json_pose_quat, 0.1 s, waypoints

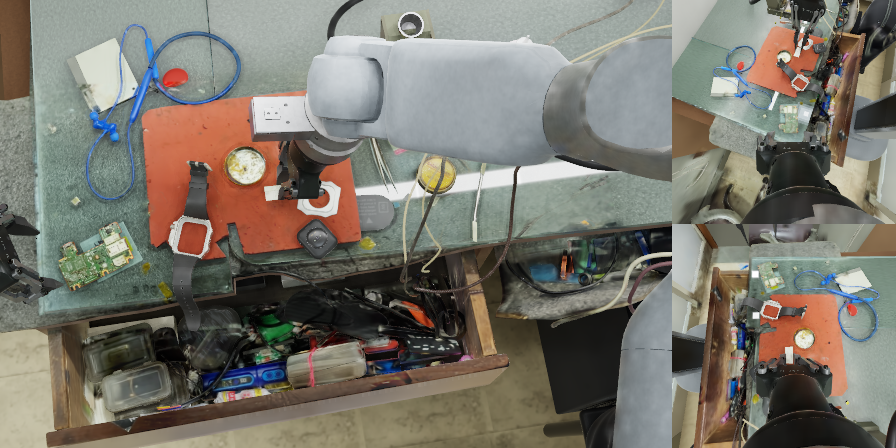R 501 -21 18, 1 31 -95, 100 -4 0, 17. L 443 260 68, 10 -29 -95, -95 -33 0, 69. Camera 134 -34 1132, 27 -4 -96, -15 -99 0
{"right": {"position": [0.501, -0.021, 0.018], "rotation": [0.106, -0.711, -0.686, -0.113], "gripper": 0.017}, "left": {"position": [0.443, 0.260, 0.068], "rotation": [0.091, 0.804, -0.573, 0.128], "gripper": 0.069}}

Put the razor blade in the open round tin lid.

{"right": {"position": [0.501, -0.021, 0.032], "rotation": [0.108, -0.709, -0.688, -0.115], "gripper": 0.009}, "left": {"position": [0.444, 0.260, 0.068], "rotation": [0.090, 0.804, -0.574, 0.128], "gripper": 0.071}}
